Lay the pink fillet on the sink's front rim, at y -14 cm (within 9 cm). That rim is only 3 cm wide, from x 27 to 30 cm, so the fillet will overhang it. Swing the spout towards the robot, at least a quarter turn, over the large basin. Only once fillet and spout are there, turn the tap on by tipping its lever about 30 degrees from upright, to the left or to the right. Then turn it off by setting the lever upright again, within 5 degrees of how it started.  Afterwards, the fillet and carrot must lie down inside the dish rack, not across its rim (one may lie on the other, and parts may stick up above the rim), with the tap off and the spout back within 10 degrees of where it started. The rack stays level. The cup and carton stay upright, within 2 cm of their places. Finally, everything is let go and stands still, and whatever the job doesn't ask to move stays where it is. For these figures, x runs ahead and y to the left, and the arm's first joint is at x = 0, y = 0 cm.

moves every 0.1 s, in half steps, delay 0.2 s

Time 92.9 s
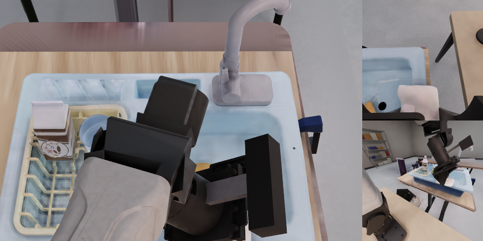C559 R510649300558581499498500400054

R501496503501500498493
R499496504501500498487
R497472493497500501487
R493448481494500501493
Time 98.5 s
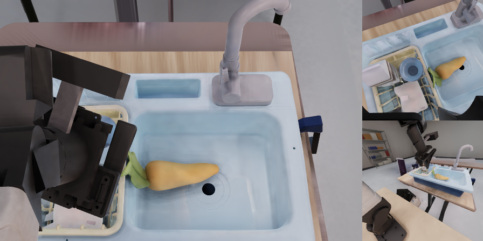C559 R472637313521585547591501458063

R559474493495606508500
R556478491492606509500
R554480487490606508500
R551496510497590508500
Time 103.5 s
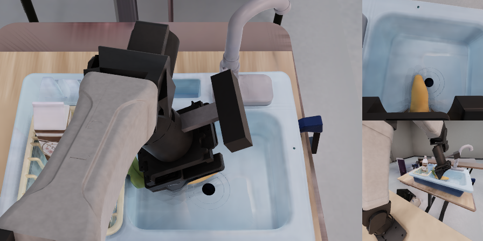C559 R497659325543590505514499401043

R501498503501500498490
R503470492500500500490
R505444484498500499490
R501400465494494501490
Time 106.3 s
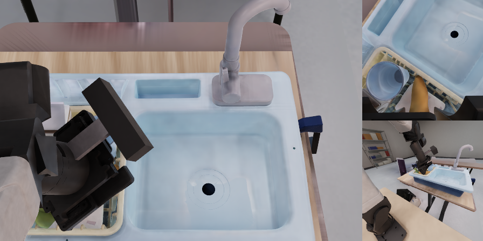C559 R466652316529589535557514419049

R493502503
R494502501
R497502501
hold
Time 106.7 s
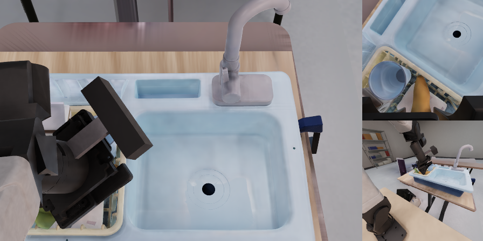C559 R465652317527589536558515420049

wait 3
R499476490
R498452482
R497426465497502501500
R496402452494502498500
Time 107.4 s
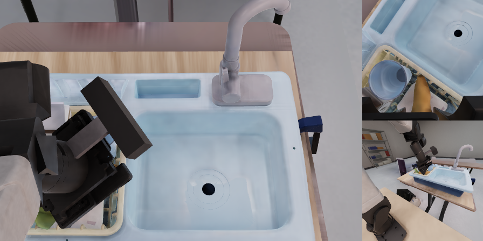C559 R465652316527590536558514420049

R495380446497504501510
R496372440500504500510
R501382429498508499517
R505394420494508498509
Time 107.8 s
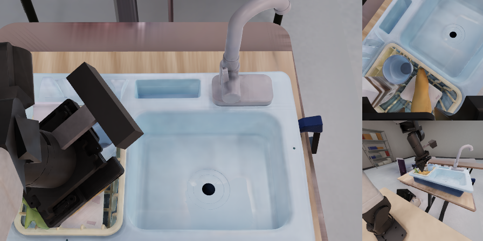C559 R463639313526590535560513421060

R502424449498508499510
R500446481503506499500
R503466492506508499500
R504472493504508498500
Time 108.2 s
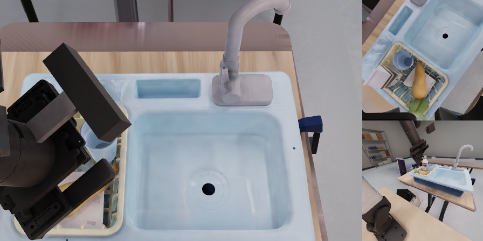C559 R461628308525590535561514422072

R507478493503508499500
R508478491503508499500
R510478492503508499500
R510478492503508499500
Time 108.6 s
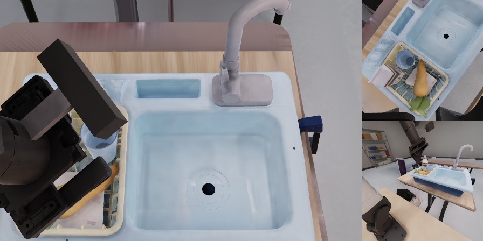C559 R461627308525590536561514422072

R509480494501508498500
R509486494501506498500
R506494494
R505498496
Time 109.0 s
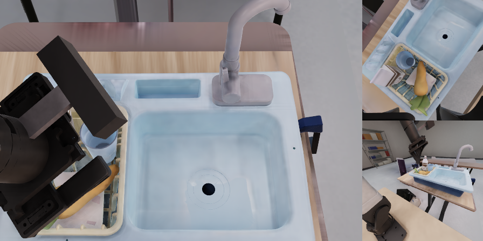C559 R461625308525590536559515421072

hold
hold
hold
hold
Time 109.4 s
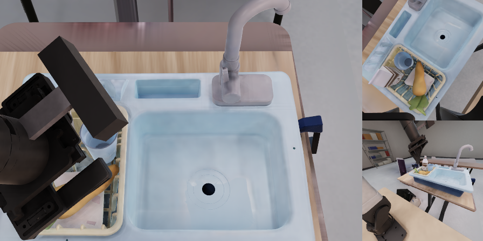C559 R462625307526590535558514420072

hold
hold
hold
hold
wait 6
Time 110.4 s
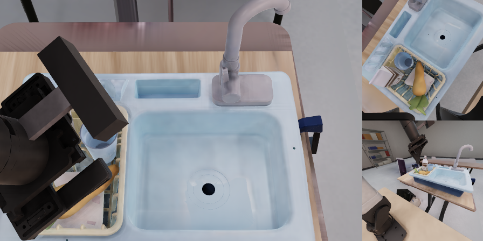C559 R462625307526590535558515420072

done
